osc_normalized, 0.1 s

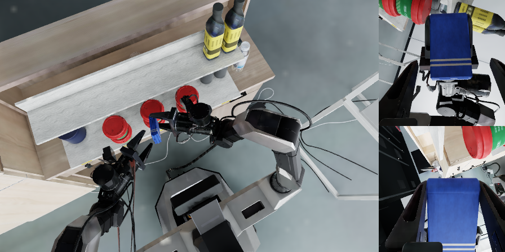R 379 -8 324, 62 76 -21, -34 2 -94, 50. L 324 52 348, 54 -82 -21, 34 -1 94, 76. Camera 99 14 1117, 25 -14 -96, -48 -88 0

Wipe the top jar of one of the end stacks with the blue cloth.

[0.000, 0.000, 0.000, 0.000, 0.000, 0.000, 0.39, 0.028, -0.046, -0.017, 0.000, 0.000, 0.000, -0.42]
